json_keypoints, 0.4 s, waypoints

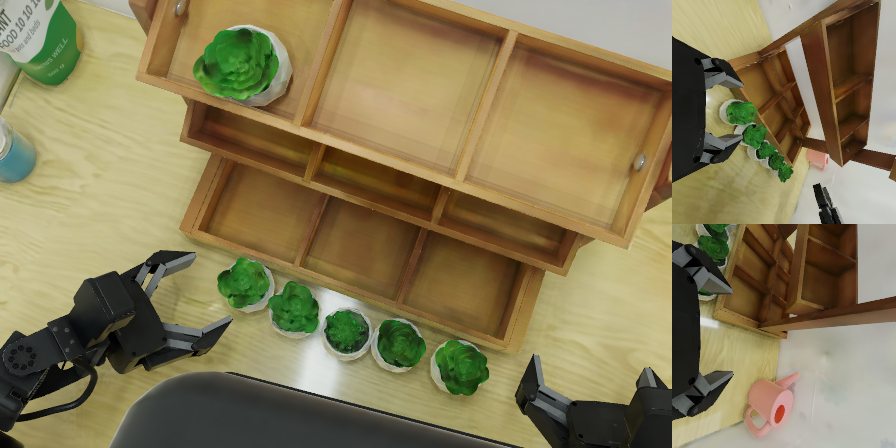R 256 -224 146, 79 14 -59, 15 -99 -3, 107. L 225 183 109, 62 -59 -52, -69 -72 0, 75. Camera 154 16 906, 22 6 -97, 26 -97 0
{"right": {"points": [160.9, -240.2, 216.7, 246.7, -161.1, 147.5, 265.7, -286.2, 143.9]}, "left": {"points": [150.7, 253.3, 172.0, 191.7, 148.4, 109.0, 257.4, 217.1, 109.0]}}

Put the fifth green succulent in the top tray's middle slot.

{"left": {"points": [166.8, 228.6, 107.3, 210.7, 124.7, 44.4, 274.7, 195.5, 44.5]}}
